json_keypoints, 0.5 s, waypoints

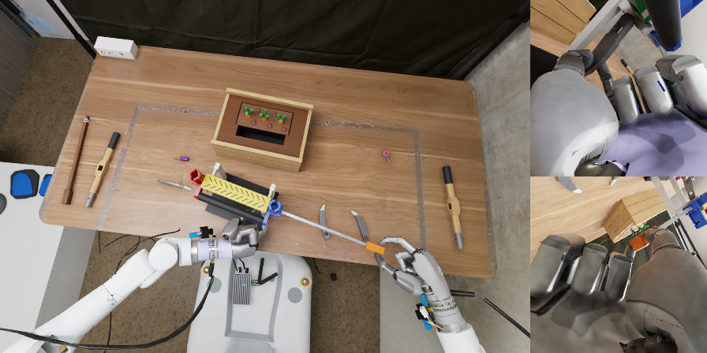R 366 -333 164, 30 81 -50, -94 34 0, 17, tips -60 -147 228, -57 -173 229, -30 -142 132, -10 -145 128, 10 -152 121. L 451 -19 81, 92 -38 9, -38 -92 6, 5, tips -49 165 210, -50 180 213, -24 158 120, -4 160 116, 15 166 107. Camera 337 -46 882, 26 2 -96, 8 -100 0
{"right": {"points": [329.8, -430.9, 223.9, 383.0, -339.7, 163.9, 348.1, -326.9, 163.9], "thumb": [-59.9, -147.1, 228.3], "index": [-57.2, -173.3, 229.1], "middle": [-30.1, -141.9, 132.0], "ring": [-9.5, -144.8, 128.3], "little": [9.7, -151.8, 120.8]}, "left": {"points": [340.6, 26.3, 70.2, 446.3, -30.7, 82.0, 456.0, -7.2, 80.5], "thumb": [-49.4, 165.1, 210.1], "index": [-49.9, 179.6, 212.7], "middle": [-24.4, 157.6, 119.7], "ring": [-3.6, 159.5, 116.1], "little": [15.4, 165.6, 107.5]}}

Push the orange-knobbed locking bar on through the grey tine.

{"right": {"points": [329.5, -431.9, 223.8, 374.5, -337.8, 163.7, 355.7, -330.9, 163.7], "ring": [-9.5, -144.7, 128.4], "little": [9.7, -151.9, 120.7]}, "left": {"points": [347.9, 23.6, 69.2, 453.9, -30.1, 89.2, 461.5, -11.6, 88.3], "thumb": [-49.4, 165.0, 210.1], "ring": [-3.6, 159.6, 116.0]}}
